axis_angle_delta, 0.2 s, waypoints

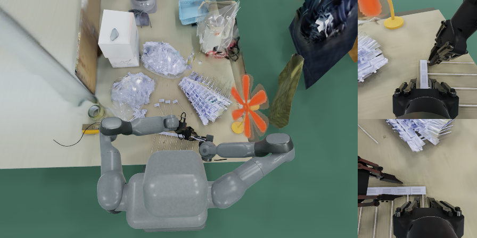R 333 -241 13, 37 -8 -93, -20 -98 0, 20. L 371 -185 16, -12 -63 -77, -98 19 -1, 34. Camera 9 -39 1346, 36 -2 -93, -3 -100 1

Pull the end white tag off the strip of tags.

right position: 0.0 0.1 -0.2; rotation: 0.71 -0.39 -0.59 0.5; gripper: 0.0
left position: -0.1 0.0 -0.3; rotation: 0.67 0.68 -0.30 0.1; gripper: 0.0
